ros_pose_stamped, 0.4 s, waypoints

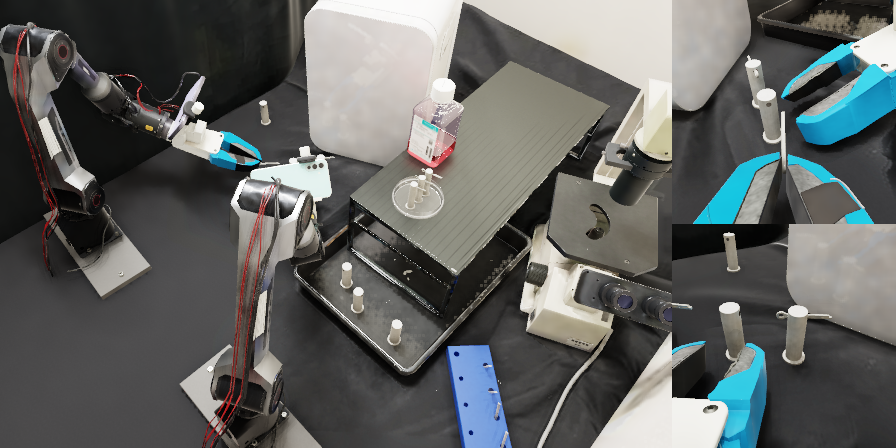R 398 79 31, 58 72 -38, 78 -63 0, 33. L 357 159 63, 56 -71 -43, -80 -59 -7, 2. Camera -108 -562 904, 44 44 -79, 71 -71 0
right_pose: {position: {x: 0.3982, y: 0.0786, z: 0.0314}, orientation: {x: -0.748, y: -0.360, z: -0.503, w: 0.239}}
right_gripper: {position: 0.0334}
left_pose: {position: {x: 0.3573, y: 0.1593, z: 0.0626}, orientation: {x: 0.746, y: -0.399, z: 0.489, w: 0.212}}
left_gripper: {position: 0.0024}

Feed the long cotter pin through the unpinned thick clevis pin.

right_pose: {position: {x: 0.3991, y: 0.0795, z: 0.0311}, orientation: {x: -0.750, y: -0.357, z: -0.502, w: 0.241}}
right_gripper: {position: 0.0340}
left_pose: {position: {x: 0.3633, y: 0.1620, z: 0.0580}, orientation: {x: 0.752, y: -0.380, z: 0.483, w: 0.238}}
left_gripper: {position: 0.0000}
